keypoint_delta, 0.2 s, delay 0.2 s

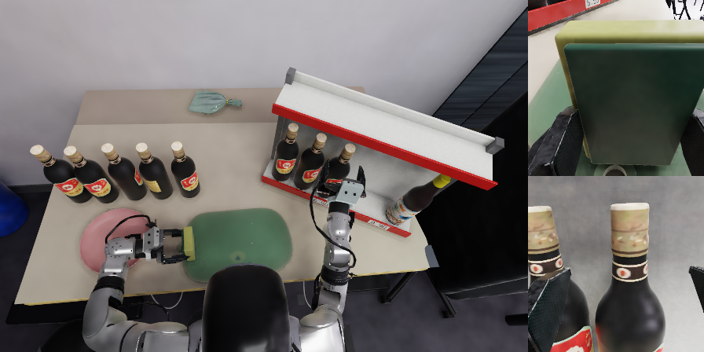R 261 623 392, 18 -18 97, 98 2 -18, 81. L -144 794 225, 97 20 16, 17 -2 -99, 56. Camera 855, 7 87 49, 100 -8 0

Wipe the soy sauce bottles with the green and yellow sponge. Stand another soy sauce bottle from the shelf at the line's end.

R507501534496501502505500499 L500500500493501540507500460
